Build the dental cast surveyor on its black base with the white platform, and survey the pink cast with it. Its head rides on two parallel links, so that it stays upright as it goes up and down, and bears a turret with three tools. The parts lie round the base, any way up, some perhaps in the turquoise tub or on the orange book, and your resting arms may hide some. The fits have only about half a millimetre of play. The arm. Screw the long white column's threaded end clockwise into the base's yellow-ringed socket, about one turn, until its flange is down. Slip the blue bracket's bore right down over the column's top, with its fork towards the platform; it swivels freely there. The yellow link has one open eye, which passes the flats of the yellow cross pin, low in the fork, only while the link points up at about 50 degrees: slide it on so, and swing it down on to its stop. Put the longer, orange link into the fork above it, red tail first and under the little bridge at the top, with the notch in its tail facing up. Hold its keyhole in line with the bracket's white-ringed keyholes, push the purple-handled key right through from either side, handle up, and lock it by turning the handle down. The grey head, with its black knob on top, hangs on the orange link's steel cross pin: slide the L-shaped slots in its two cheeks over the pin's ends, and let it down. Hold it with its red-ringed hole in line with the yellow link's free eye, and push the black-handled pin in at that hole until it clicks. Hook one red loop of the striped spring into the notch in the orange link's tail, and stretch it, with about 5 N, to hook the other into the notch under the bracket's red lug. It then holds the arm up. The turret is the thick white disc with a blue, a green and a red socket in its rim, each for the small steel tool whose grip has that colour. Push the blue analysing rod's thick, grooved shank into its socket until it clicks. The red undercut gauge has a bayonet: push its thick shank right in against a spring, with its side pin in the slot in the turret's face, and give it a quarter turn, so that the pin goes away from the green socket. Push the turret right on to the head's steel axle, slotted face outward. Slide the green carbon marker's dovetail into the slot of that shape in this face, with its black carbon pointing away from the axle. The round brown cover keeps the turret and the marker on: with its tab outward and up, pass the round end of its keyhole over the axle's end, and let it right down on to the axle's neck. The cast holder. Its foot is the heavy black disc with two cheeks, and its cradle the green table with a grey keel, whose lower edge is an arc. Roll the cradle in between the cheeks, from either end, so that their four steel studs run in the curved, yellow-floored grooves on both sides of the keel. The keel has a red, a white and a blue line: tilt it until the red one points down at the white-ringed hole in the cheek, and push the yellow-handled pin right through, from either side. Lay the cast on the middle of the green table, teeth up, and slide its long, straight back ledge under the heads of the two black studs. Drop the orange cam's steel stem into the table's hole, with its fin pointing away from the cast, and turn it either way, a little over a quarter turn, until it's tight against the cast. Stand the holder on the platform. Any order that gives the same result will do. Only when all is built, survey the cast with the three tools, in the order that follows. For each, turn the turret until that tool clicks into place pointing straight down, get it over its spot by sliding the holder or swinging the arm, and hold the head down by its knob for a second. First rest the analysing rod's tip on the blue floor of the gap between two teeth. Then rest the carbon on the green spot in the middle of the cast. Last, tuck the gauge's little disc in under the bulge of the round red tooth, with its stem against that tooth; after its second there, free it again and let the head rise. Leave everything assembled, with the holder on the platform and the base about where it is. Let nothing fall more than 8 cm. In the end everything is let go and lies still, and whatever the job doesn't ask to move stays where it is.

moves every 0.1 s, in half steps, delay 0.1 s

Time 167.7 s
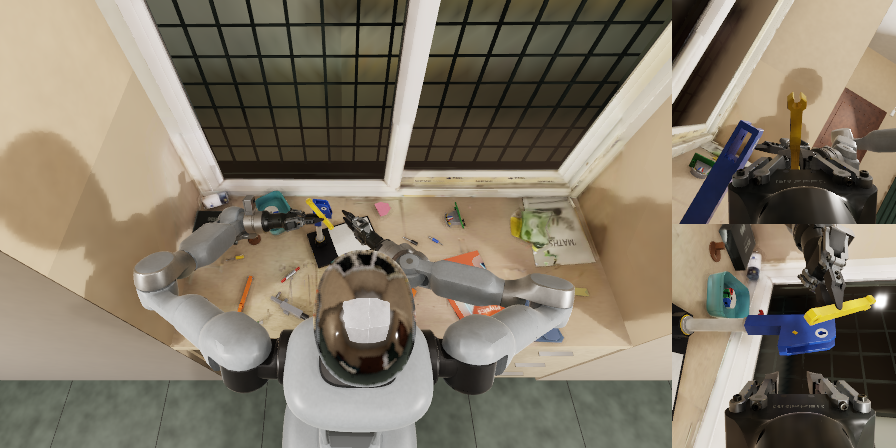C559 R503767412436518575489402514033e634730325 L491751404598481494485450414012e387718335

Re496516488 L525480503469490478490e497530476
L523484502468492480490e497532476
L525480503468490480490
L526478501469490478490
